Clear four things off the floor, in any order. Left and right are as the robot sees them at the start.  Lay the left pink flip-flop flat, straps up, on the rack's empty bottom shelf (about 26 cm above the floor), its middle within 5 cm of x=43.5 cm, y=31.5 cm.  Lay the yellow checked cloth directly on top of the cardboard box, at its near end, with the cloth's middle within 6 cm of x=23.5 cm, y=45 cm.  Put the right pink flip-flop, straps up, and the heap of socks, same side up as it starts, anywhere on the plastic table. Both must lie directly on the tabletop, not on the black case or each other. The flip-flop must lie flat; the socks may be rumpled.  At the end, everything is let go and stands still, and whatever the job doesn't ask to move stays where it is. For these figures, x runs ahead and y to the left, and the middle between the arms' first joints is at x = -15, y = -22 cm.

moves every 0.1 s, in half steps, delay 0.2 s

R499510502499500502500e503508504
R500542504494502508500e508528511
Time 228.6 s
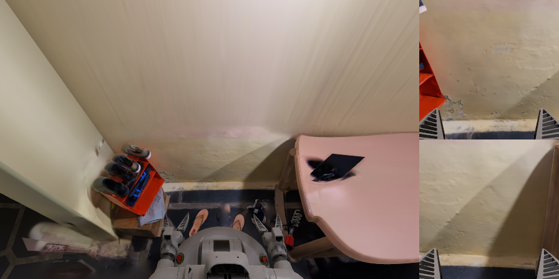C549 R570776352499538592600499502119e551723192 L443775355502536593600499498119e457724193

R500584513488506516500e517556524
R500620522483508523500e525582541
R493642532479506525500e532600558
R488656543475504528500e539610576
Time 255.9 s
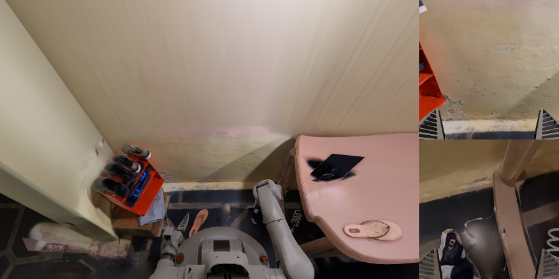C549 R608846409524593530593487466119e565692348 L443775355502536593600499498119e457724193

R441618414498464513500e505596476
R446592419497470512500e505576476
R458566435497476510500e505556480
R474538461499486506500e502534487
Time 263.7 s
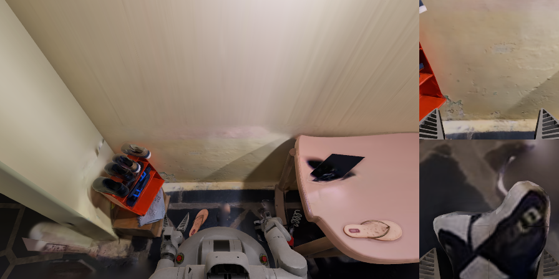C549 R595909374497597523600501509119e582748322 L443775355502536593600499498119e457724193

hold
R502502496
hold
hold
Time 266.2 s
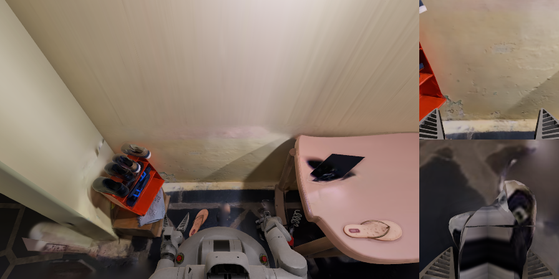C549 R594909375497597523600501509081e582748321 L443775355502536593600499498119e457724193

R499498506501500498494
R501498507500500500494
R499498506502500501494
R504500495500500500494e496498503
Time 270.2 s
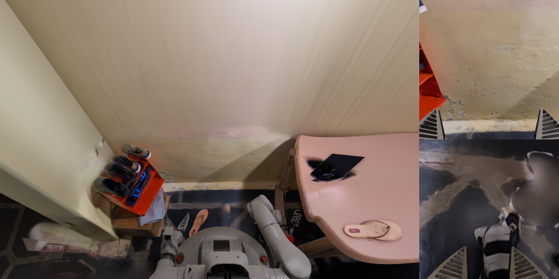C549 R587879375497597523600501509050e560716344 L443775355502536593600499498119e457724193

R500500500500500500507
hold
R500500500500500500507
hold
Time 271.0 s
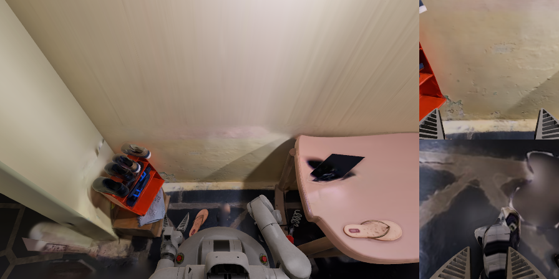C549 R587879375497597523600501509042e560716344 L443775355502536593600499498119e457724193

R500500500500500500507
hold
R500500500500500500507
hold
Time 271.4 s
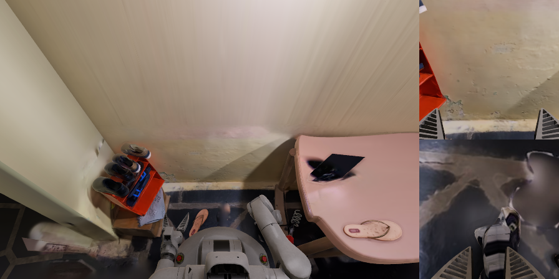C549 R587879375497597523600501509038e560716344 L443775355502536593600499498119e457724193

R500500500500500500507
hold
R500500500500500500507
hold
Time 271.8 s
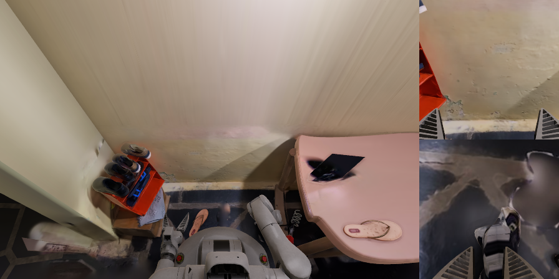C549 R587879375497597523600501509034e560716344 L443775355502536593600499498119e457724193

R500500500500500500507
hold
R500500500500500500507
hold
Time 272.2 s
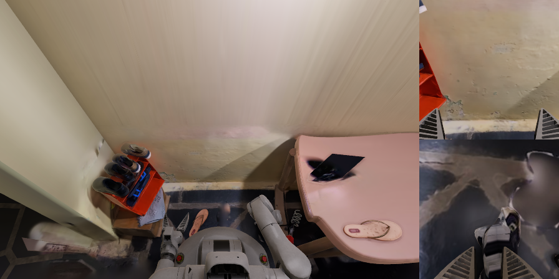C549 R587879375497597523600501509030e560716344 L443775355502536593600499498119e457724193

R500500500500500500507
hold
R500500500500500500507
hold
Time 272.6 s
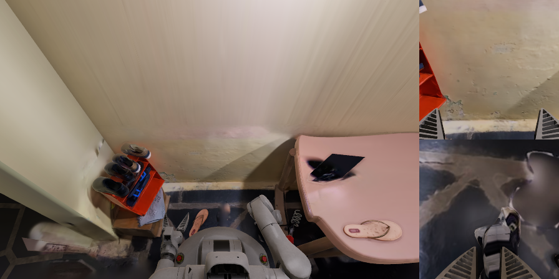C549 R587879375497597523600501509027e560716344 L443775355502536593600499498119e457724193

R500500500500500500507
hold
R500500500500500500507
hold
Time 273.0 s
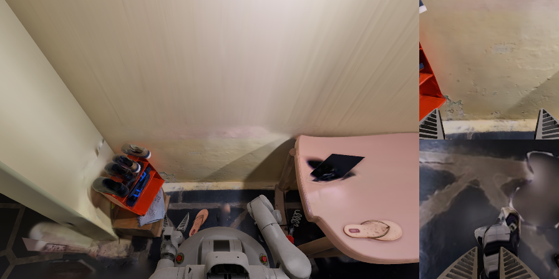C549 R587879375497597523600501509023e560716344 L443775355502536593600499498119e457724193

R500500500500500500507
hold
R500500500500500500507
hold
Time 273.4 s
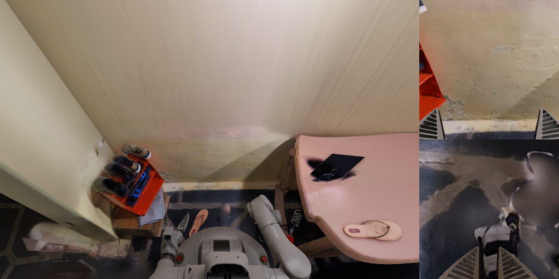C549 R587879375497597523600501509019e560716344 L443775355502536593600499498119e457724193

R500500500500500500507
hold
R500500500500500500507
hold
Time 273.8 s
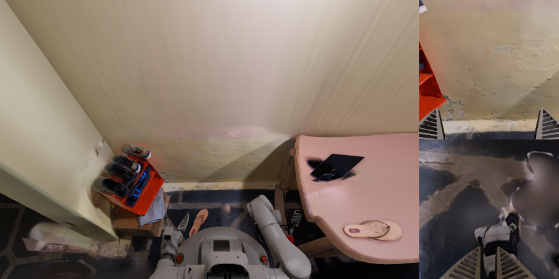C549 R587879375497597523600501509016e560716344 L443775355502536593600499498119e457724193

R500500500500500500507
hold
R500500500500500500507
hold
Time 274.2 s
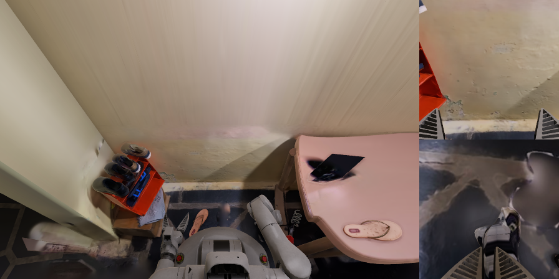C549 R587879375497597523600501509012e560716344 L443775355502536593600499498119e457724193

R500500500500500500507
hold
R500500500500500500507
hold
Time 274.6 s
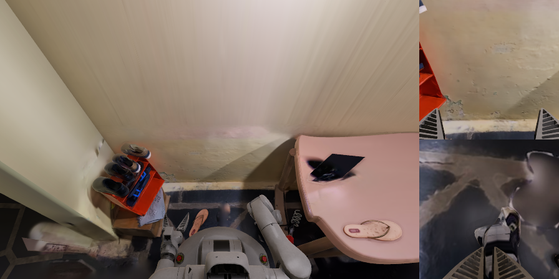C549 R587879375497597523600501509008e560716344 L443775355502536593600499498119e457724193

R500500500500500500507
hold
R500500500500500500507
hold
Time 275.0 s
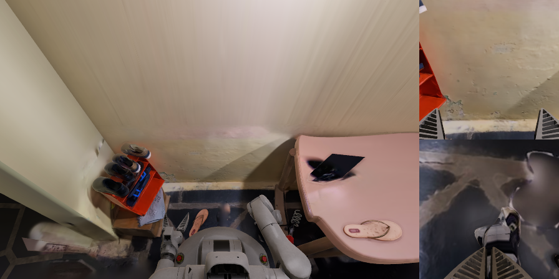C549 R587879375497597523600501509005e560716344 L443775355502536593600499498119e457724193

R500500500500500500507
hold
R500500500500500500507
hold
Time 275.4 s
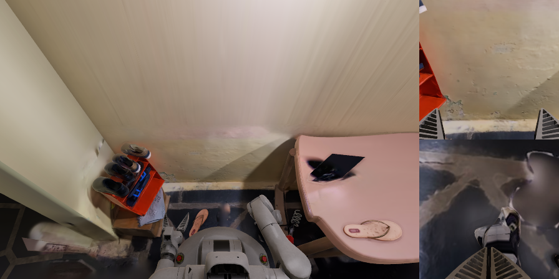C549 R587879375497597523600501509000e560716344 L443775355502536593600499498119e457724193

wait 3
R500500500500500500540
R500500500500500500540
R500500500500500500540
R500500500500500500540
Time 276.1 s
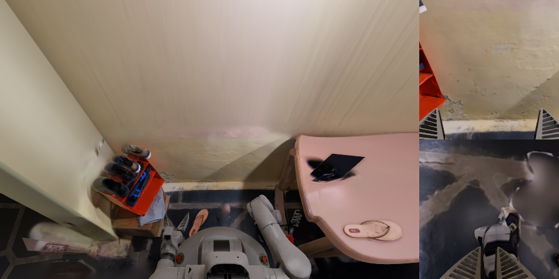C549 R587879375497597523600501509015e560716344 L443775355502536593600499498119e457724193

R500500500500500500540
R500500500500500500540
R500500500500500500540
R500500500500500500528
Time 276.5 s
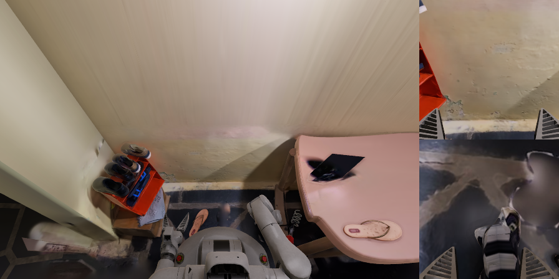C549 R587879375497597523600501509085e560716344 L443775355502536593600499498119e457724193

R500500500500500500512
hold
hold
hold
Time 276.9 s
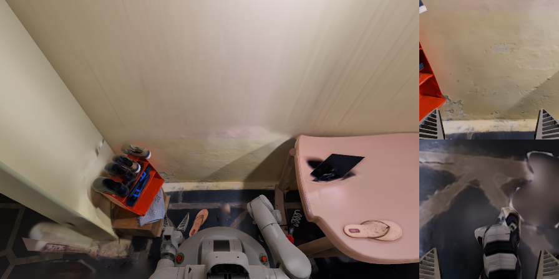C549 R587879375497597523600501509119e560716344 L443775355502536593600499498119e457724193

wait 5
R509528495498498499500
R520556492498496499500
R519548483
R519550478496498498500
R521562484499496497500
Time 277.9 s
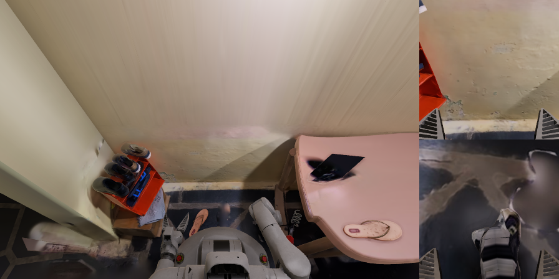C549 R588884376496597524599501511119e563721342 L443775355502536593600499498119e457724193

R520556481
R516556476496498498500
R513552486
R510550485
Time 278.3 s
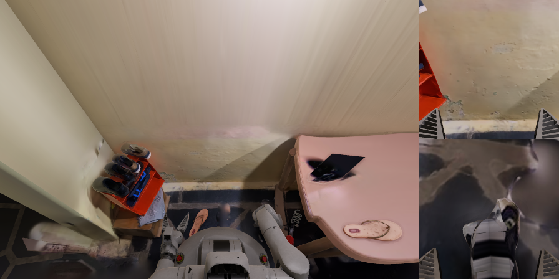C549 R591894374496597524599500513119e568730338 L443775355502536593600499498119e457724193

R510542485
R509534486
R508528488
R507524490
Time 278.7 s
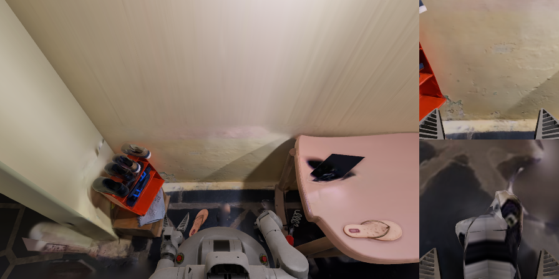C549 R591902374496597523599500514119e573738332 L443775355502536593600499498119e457724193

R506520492e502524481
R506516492e501520483
R491520487
R494516488
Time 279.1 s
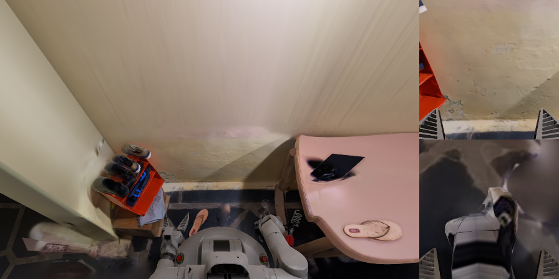C549 R594905374497597523599499514119e576742328 L443775355502536593600499498119e457724193

R503516490
R503514493
R504510491
R504504491
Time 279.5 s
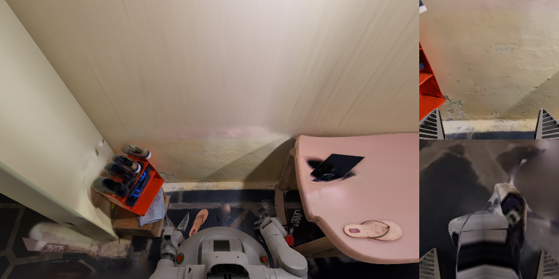C549 R592908374497597523599500514119e577745326 L443775355502536593600499498119e457724193

R503502493
R503502495
hold
hold
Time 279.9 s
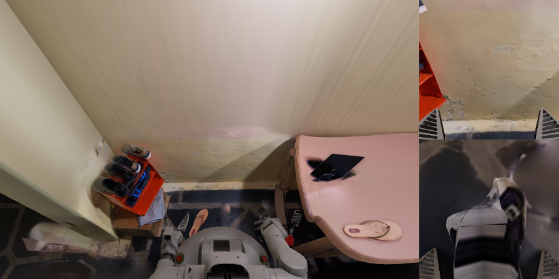C549 R593909373497597522599500514119e578746325 L443775355502536593600499498119e457724193

R501500498500498500495
R500500500500498500495
R500500500500498500494
R500500500500498500494
R498500499500500500494
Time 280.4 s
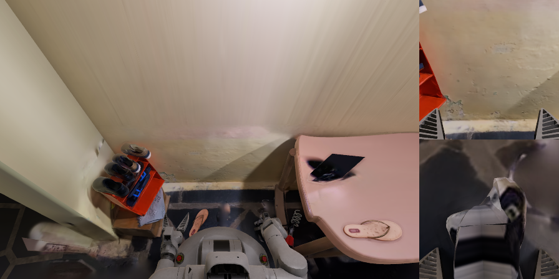C549 R593909373497597522599500514113e578746325 L443775355502536593600499498119e457724193

R498500499500500500494
R500500500500500500494
R501500503500500500494
R499500502500500500494
